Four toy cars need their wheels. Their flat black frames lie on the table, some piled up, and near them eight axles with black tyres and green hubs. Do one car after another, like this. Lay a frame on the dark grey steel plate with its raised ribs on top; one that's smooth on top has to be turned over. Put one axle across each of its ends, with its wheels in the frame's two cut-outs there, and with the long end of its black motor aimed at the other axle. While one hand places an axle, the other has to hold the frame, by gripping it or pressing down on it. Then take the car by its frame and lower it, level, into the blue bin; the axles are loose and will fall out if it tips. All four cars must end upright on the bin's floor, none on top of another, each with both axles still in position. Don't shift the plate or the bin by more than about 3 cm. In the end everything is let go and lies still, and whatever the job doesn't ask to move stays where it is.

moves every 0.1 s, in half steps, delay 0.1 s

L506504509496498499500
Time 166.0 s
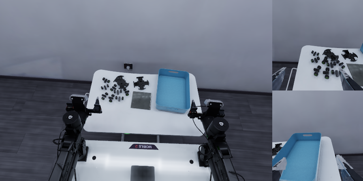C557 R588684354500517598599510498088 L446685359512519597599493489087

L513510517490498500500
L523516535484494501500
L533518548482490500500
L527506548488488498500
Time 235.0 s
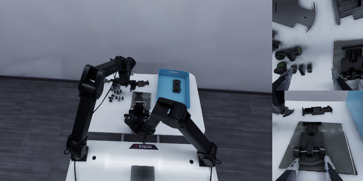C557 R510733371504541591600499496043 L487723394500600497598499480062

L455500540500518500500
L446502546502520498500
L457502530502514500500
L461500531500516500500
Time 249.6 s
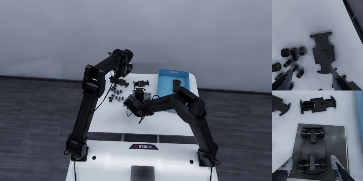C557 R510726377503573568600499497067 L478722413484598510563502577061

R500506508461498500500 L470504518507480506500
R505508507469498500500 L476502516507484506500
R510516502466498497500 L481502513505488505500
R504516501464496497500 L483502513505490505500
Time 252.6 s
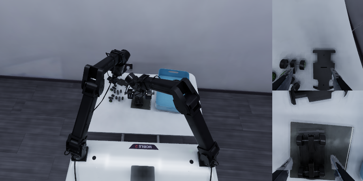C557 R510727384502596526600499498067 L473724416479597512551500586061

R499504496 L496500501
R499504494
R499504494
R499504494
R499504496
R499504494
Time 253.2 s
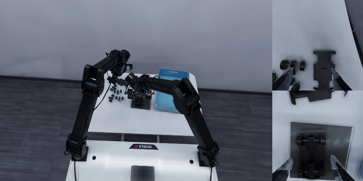C557 R510727384502597526600499498067 L472725416479597512551500586061

R501504496
R501504496
R501502496
R501502496
R501504496
R501518496498500500495
R501532496498500500495
R502544498
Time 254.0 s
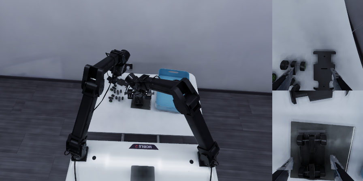C557 R510728384501597526600499498064 L472725416478597512551500586061

R502546498
R500534500
R500524498
R500516498
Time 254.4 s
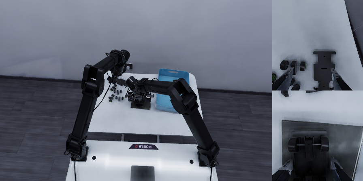C557 R510734384502597526600499498062 L472725416478597512551500586061

R501516496
R501516496
R501516494
R501516494494498499473
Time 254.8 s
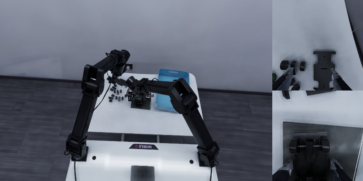C557 R510734384502596527600499498062 L472725416478597512551500586061

R501516494494498499473
R500508492494498501485
R500502490494498501487
R502488492494500501487 L512498502
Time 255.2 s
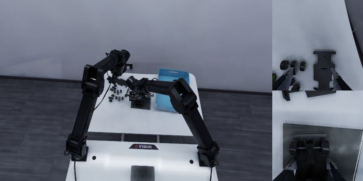C557 R510734385502596527600498498049 L472725416478597512551500586061

R501474496494500501487 L524496503
R513452509 L534498503
R522434521 L539504498
R526434524 L537508497
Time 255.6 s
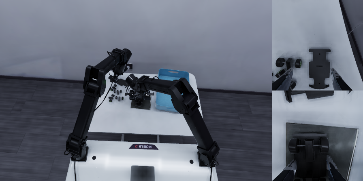C557 R511729385502597525600498499049 L476724418479597513550499587061

R540446524498502500490 L525510497
R552456527496504499490 L515512497
R557458530 L513514498
R537470520 L508510500
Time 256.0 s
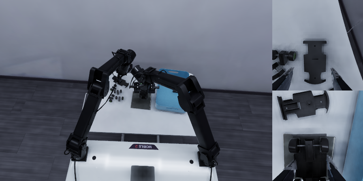C557 R519720391503597525600498496049 L480725418479597513550500587061

R539474520498502500490 L507508497
R545474521498502500490 L502506498
R561468531500504502490 L502508498
R544474525 L502508498
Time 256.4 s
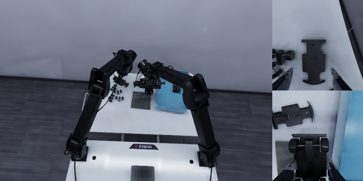C557 R528715396504597525600498494049 L481726418478597512550500587061

R540478522500502502490 L502506498
R545480521498502500490 L502506498
R561474531 L500508498
R546480524 L502506498
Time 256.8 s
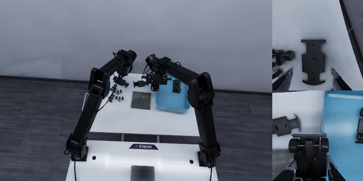C557 R537712402504597525600498491049 L481727418478597513550500587061

R543484521498502502490 L502504498
R546488524498502502490 L502504498
R563488533500504502490 L502504498
R547496522
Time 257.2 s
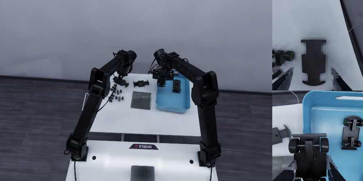C557 R549709408505596526599498487049 L481727418478597512550500587061

R537514518498502502490
R538532522
R551540529498502502490
R540556522
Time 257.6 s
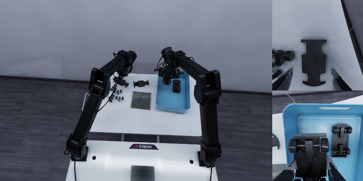C557 R556712412505597525599498485049 L481727418478597512550500587061

R513566509
R494568501
R493556503
R495544505
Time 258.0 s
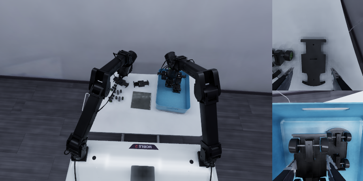C557 R561723413506597524599498484049 L481727418478597512550500587061

R497538504
R498528502
R498524502
R498520500
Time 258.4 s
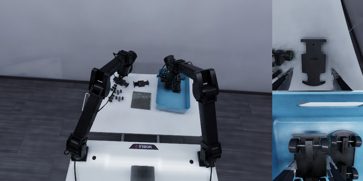C557 R561729414506597525599498484049 L481727418478597512550500587061

R498522498
R498520498
R496514499
R496514499
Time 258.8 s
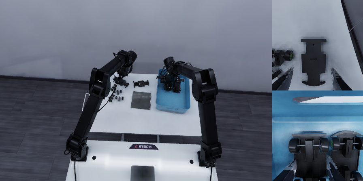C557 R561732414506597525599498485049 L481727418478597512550500587061

R498516500
R498514498
R498510498
R498506500
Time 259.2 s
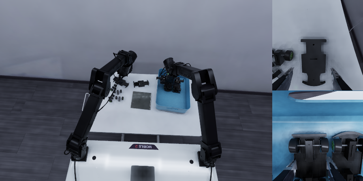C557 R560734414506597525599498485049 L481727418478597512550500587061

R498506500
R498506498
R498504500
hold
R498504500
R498504498
R498502498
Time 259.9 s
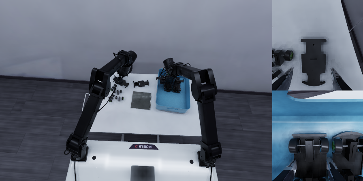C557 R560734414506597525599498485049 L481727418478597512550500587061

R498502500
hold
R498502500498500502514 L500514500500498498500
R498502500498500502507 L500528502
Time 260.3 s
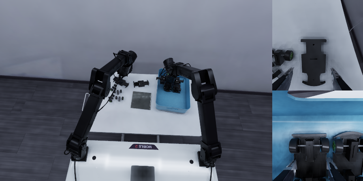C557 R560734414505597525599498485050 L481728418478597512550500587061

L500536502
R499502496 L501538504
R499486496 L502530502
R501470496 L502524502
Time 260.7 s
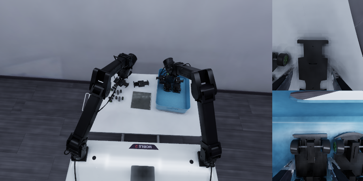C557 R560734414505597525599499485056 L481734418478597512549500587061

R491446486500504512500 L500512502
R482428478500508522500 L500508500
R482440480500508522500 L500508498
R477452473496510528508 L500508498
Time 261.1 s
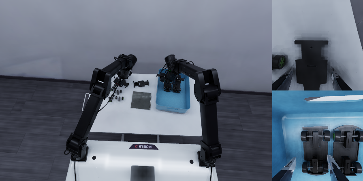C557 R558723412497597525598508482056 L482735418478597513550500587060

R471456461495512536508 L500510498
R466448458496516542505 L500508498498498498477
R463446462500516543500 L500508498498498498477
R462452464499516545500 L503502496496498497487
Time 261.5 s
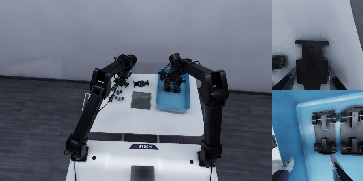C557 R554717405481595523593525475063 L482735418478597513549499587050

R460454463499516545500 L503496496498500498488
R462454466499516545500 L501480496498500498488
R462452466499514545500 L501466496498500498488
R460452467499514545500 L513446486507500483490
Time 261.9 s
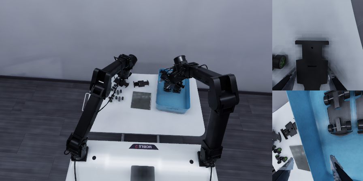C557 R548709397459588525581548465063 L481734418477597512549501587049

R460454467499514545500 L527432479518500471490
R460454465499514545500 L538434481526498460490
R460452465499514547500 L544444484529498457490
R460450467499514547500 L547454481527500457490
